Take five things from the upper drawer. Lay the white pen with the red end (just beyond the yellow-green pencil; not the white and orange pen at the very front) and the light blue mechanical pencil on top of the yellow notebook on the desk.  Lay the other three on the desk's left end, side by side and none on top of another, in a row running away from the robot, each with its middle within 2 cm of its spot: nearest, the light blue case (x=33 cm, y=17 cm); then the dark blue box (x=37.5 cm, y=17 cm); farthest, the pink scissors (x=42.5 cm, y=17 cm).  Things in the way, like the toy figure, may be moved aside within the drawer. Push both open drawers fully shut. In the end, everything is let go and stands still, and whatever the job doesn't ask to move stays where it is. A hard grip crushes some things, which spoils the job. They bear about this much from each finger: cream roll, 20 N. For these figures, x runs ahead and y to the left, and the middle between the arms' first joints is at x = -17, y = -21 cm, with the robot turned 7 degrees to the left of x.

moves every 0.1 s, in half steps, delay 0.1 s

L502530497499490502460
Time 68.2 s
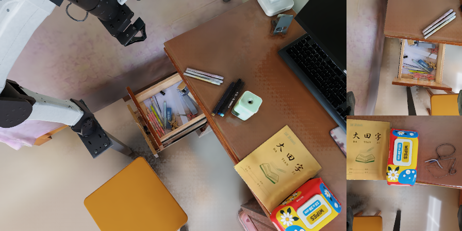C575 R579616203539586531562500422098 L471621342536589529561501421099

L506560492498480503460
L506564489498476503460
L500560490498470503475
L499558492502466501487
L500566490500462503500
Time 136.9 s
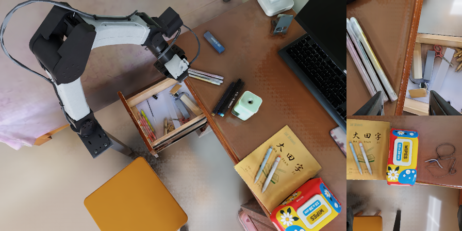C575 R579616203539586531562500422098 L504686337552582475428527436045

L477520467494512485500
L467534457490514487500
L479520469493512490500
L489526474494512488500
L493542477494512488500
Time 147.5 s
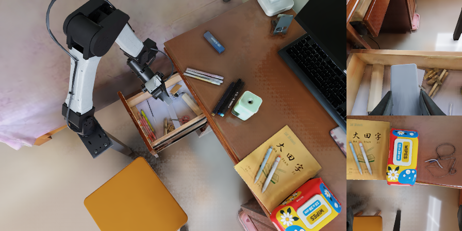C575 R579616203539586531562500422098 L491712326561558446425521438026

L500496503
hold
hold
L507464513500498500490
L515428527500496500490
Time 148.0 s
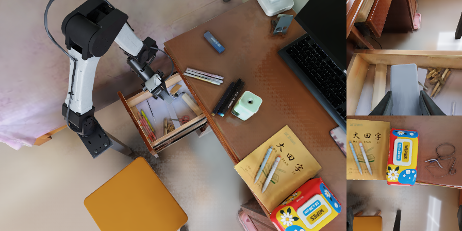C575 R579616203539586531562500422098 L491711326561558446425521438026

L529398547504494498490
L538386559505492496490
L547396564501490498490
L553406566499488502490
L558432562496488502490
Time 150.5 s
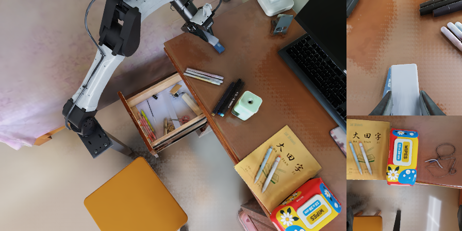C575 R579616203539586531562500422098 L532679373569559458435524428026

L510576477488502509490
L508574476488502509490
L505574474487502510490
L505576474487502510490
L507578475487502510490
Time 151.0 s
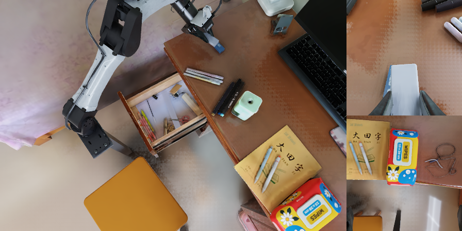C575 R579616203539586531562500422098 L532682373569559458435525428026

L505582474487502510490
L505578474487502510490
L503570472487502510490
L503564472487502510490
L505562474487502510490
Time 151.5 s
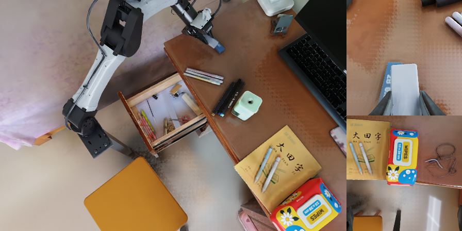C575 R579616203539586531562500422098 L532684373569559458435525428026

L505560474487502510490
L505560474487502510490
L505550476490502507490
L503530487494500505490
L501510496
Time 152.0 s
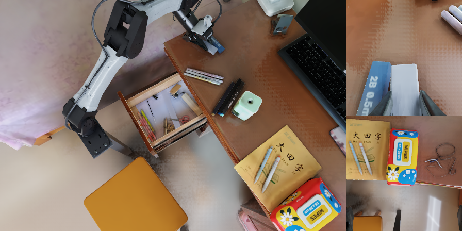C575 R579616203539586531562500422098 L533691370567559454434519428026

hold
hold
hold
hold
hold
L499496502501500498516
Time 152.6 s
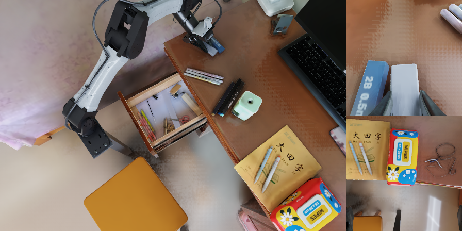C575 R579616203539586531562500422098 L533692370566559454434518427026

L499494502501500498516
L499490502501500498511
L500488503
L500474503
L500460503
L502436504
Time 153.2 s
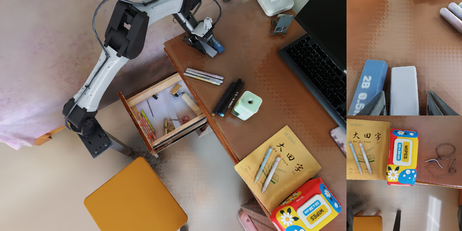C575 R579616203539586531562500422098 L532693369566559454434517427041

L504410508505500496500
L506380509510500493485
L501366506512500491485
L482380484514492495493
L470394467517482498500
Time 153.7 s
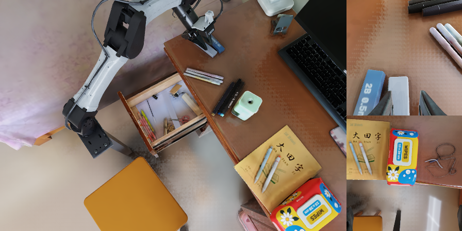C575 R579616203539586531562500422098 L531684367564559452434512426027

L465414460510482503500
L460448450503478510500
L457484444501478511500
L445502433499476517500
L462488454500482513500
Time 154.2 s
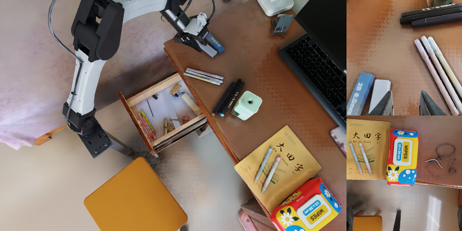C575 R579616203539586531562500422098 L523676358568563463442515420027

L466484459503480510500
L463492456505480506500
L451502440503478510500
L467494457503484510500
L468498460503482510500
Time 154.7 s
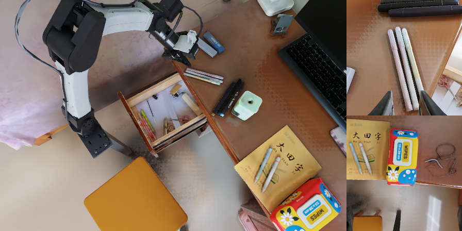C575 R579616203539586531562500422098 L513679347567568471451511413027

L466508459505480506500
L454518445503478510500
L469506461503482510500
L474512468503482510500
L476524466504480508500
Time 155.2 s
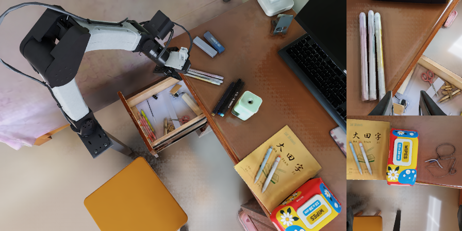C575 R579616203539586531562500422098 L506684336565572478460508409027

L466538452501476511500
L476522469501482508500
L483528477501480508500
L492538481505478506500
L487556465501476511500
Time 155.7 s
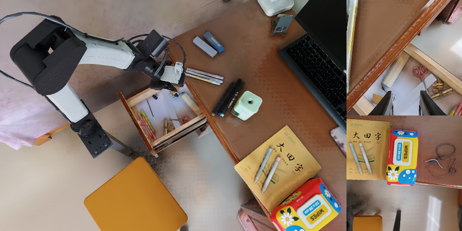C575 R579616203539586531562500422098 L501693328564575485469508405027

L488542476499480512500
L491550483497478513500
L494564485500476513500
L489584471498476516500
L483566479495478516500
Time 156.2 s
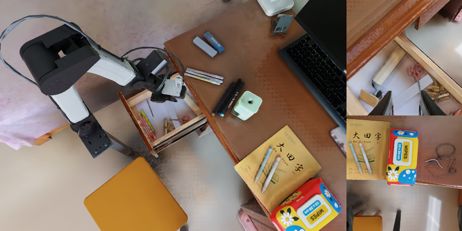C575 R579616203539586531562500422098 L501703322563577492478507403027

L488564486496480515500
L500566490500480510500
L499582482499482512500
L491564486497484513500
L496564492500488510500
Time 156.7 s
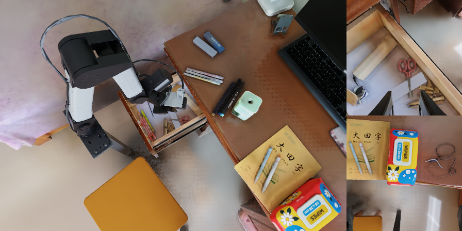C575 R579616203539586531562500422098 L500718316558581495487504401027

L510566497502490504500
L510584493501494506500
L523584500499494504500
L537572511500496500500
L536552515
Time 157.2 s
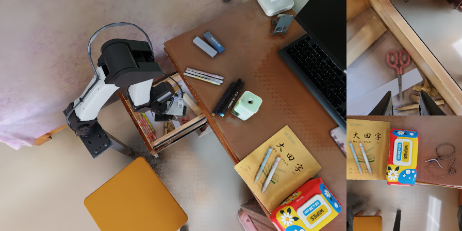C575 R579616203539586531562500422098 L501734313555583495490501401027

L530542513501498498500
L524538511
L521538509
L515532507501498498500
L515524507
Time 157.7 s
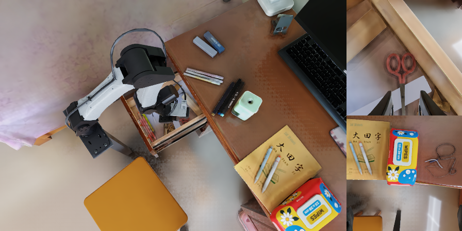C575 R579616203539586531562500422098 L504744314555583495491500400027

L515520507
L515518507
L514518505
L514518505
L514518505
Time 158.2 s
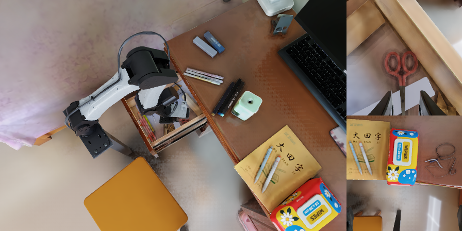C575 R579616203539586531562500422098 L504748314555583495492499400027

L514512505
L512506504
L514502505
L514502505
L514502505
L512502504
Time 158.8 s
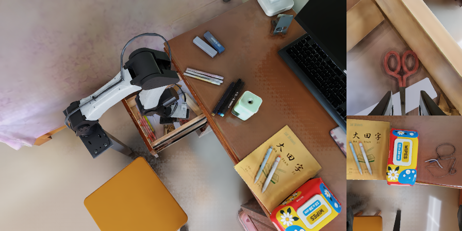C575 R579616203539586531562500422098 L504750314555583495492499400027

L509502504
L505502504
L502502504
hold
hold
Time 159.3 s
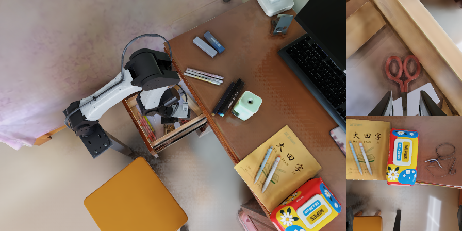C575 R579616203539586531562500422098 L506750315556583495491500400027

hold
hold
L500508500
L502516501
L499516502
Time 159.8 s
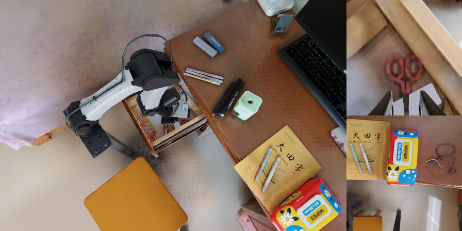C575 R579616203539586531562500422098 L506751315556583496492501400027

L499514502
L502514501
L502512501
L497512500
L499512502
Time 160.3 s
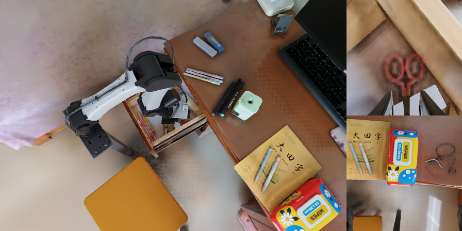C575 R579616203539586531562500422098 L506754315556583496492501400027

L500512503
L499512502
L499506502
hold
hold
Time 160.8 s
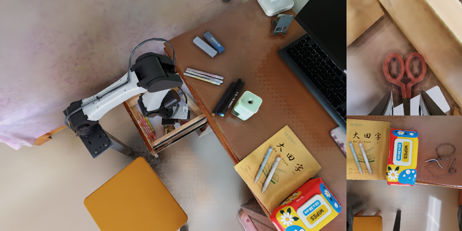C575 R579616203539586531562500422098 L506756315556583496492500400027

hold
L500506500
L500510500500498500500
L498514499
L497516498499496502500
L498514499
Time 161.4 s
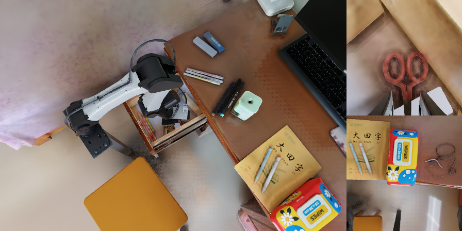C575 R579616203539586531562500422098 L506758315556583496492501400027

L498512499499496502500
L500508500
L500506500
L499504502500498500473
L497504500500498500473
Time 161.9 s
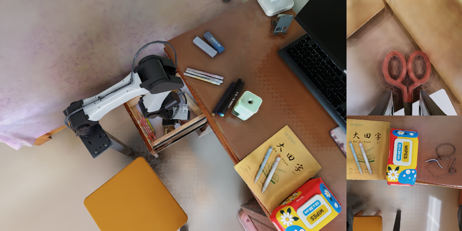C575 R579616203539586531562500422098 L506759316556583497494500400017

L494504498500498503493
L494504498499498504494
L494504498499498504494
L497484500499500502494
L502464501
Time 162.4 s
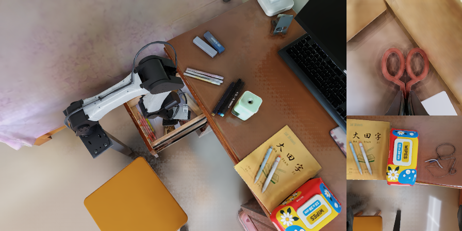C575 R579616203539586531562500422098 L507759316557582497494501400007

L500446500
L505430504
L514420508503500492494
L517414511504500491494
L501414511506500492494
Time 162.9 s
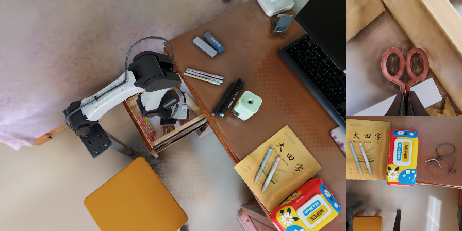C575 R579616203539586531562500422098 L504752315554584496495499400007

L486412512508500493494
L473402515509502494494
L467392520512502494494
L473374532516508492494
L478364536519514492494
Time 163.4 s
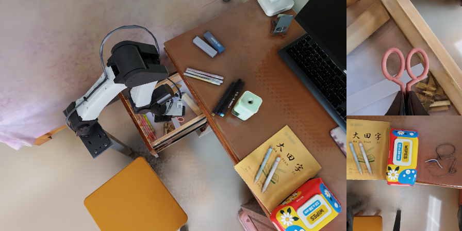C575 R579616203539586531562500422098 L498736315553585498495501400007

L488364539520518487494
L495370539520522487494
L499414524514518488494
L507450513510516487494
L505478504504510491494
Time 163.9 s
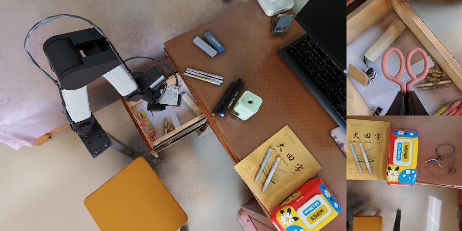C575 R579616203539586531562500422098 L494715321554584502488510401007

L502484501502508494494
L502486501502504494494
L502484501500504493494
L502486501499504494494
L502488501
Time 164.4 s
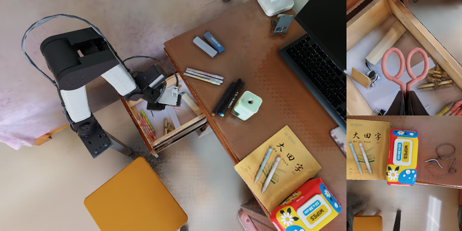C575 R579616203539586531562500422098 L494714321555583502485512402007

L501494498
L498498499
hold
hold
hold
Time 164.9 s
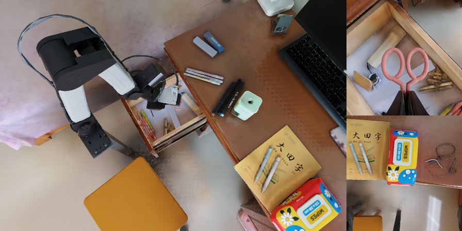C575 R579616203539586531562500422098 L495713321557582500484512402007

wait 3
L497462513506504499494
L495422524511510499494
L513380545520516490494
L534358561528522483494
L551370574528526483494
L560386576527526485494
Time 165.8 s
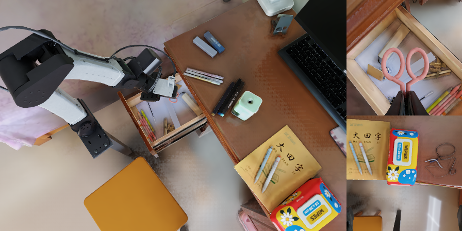C575 R579616203539586531562500422098 L491696326555584501479515404007

L567418574523524487494
L568440569519522489494
L567460567515520494494
L549480548508516499494
L554482549508514496494
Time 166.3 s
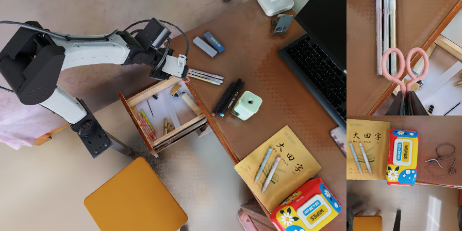C575 R579616203539586531562500422098 L502681339560580504468529410007

L560484556508514496494
L570482566509514494494
L556486553508512496494
L557490551508512496494
L562492557505514496494
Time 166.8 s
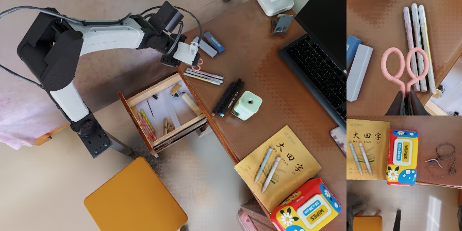C575 R579616203539586531562500422098 L512677349562578504463534414007

L572492567508514496494
L557496554506512495494
L557496551506512495494
L561500555506512495494
L573500566509514494494
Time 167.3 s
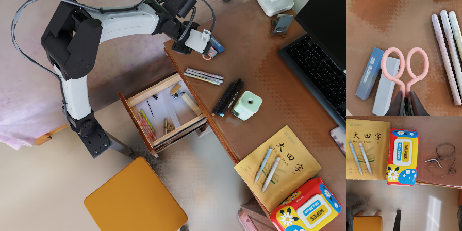C575 R579616203539586531562500422098 L523675360564577503457539418007

L557504551505512496494
L557506551506512495494
L563508556506514495494
L571510565508514493494
L555516550506512495494
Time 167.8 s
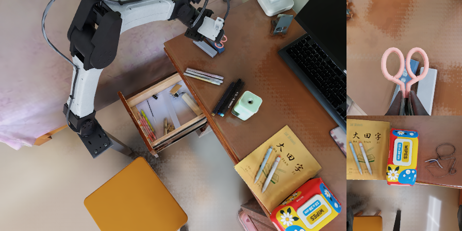C575 R579616203539586531562500422098 L534673371567575502453544423007

L554524549505510496494
L560528553502508497494
L569534561502508497494
L557556551
L542568537
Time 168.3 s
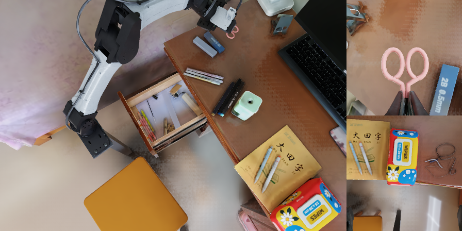C575 R579616203539586531562500422098 L546675382568573501450547428007

L527564523
L517560513
L512552507
L511548506
L508552503
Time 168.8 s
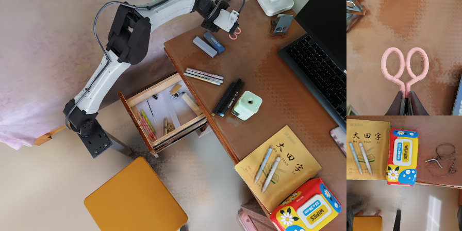C575 R579616203539586531562500422098 L550682386569573501450549429007

L502560497
L499566494495500504494
L499568494495500504494
L499566494494500505494
L501556498495500504494
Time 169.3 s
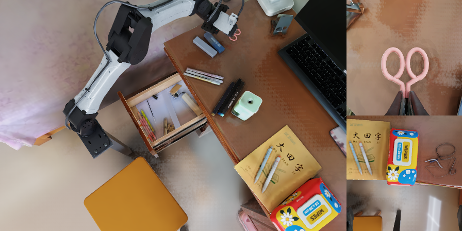C575 R579616203539586531562500422098 L550685386569572502450550429007

L502554497
L501554496495500504494
L499556494494500505494
L501552496494500505494
L501550496495500504494
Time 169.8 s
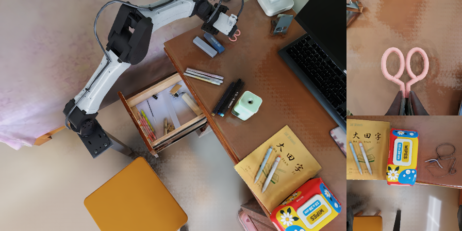C575 R579616203539586531562500422098 L550686386570572502450550429007

L500548497495500504494
L501548496495500504494
L499542494494500505494
L501528496
L503506500
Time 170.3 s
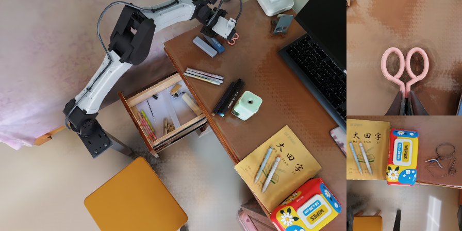C575 R579616203539586531562500422098 L550692386568573500449548428007

hold
hold
hold
hold
hold
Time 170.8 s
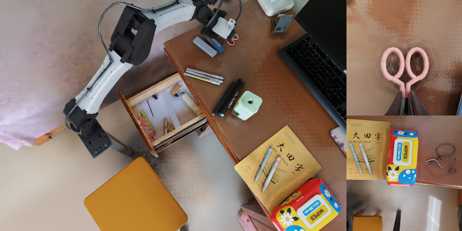C575 R579616203539586531562500422098 L550693386568573500449547428007

hold
L500496500501500498514
L500494500501500498513
L500492500501500498509
L500490500
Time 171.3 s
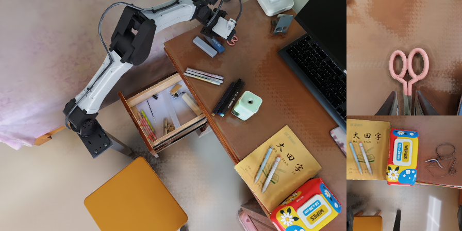C575 R579616203539586531562500422098 L550693386568573500449547428019

L500474500
L500460500
L502426501
L508394506505500496500
L497378500508500496481
